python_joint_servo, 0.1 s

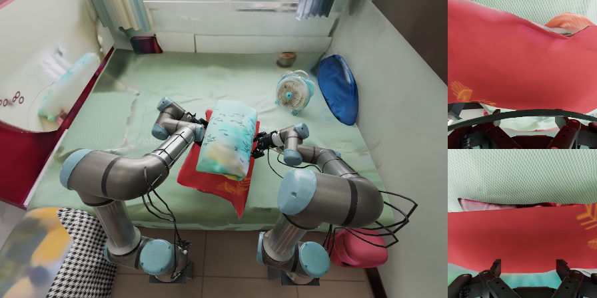R joints 77 -81 120 -130 -45 -89, 535 -83 198, 16 70 -70, -97 23 0, 88. L joints 78 -71 101 -124 -133 84, 568 119 232, -9 -67 -73, 99 -13 0, 88. Camera -96 39 1116, 56 1 -83, 1 -100 0
right.servo_j([1.341, -1.406, 2.091, -2.260, -0.777, -1.560])
right.gripper.move(0.088)
left.servo_j([1.354, -1.245, 1.759, -2.156, -2.316, 1.462])
left.gripper.move(0.088)

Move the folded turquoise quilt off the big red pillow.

right.servo_j([1.273, -1.404, 2.072, -2.177, -0.773, -1.658])
left.servo_j([1.294, -1.223, 1.752, -2.228, -2.312, 1.384])
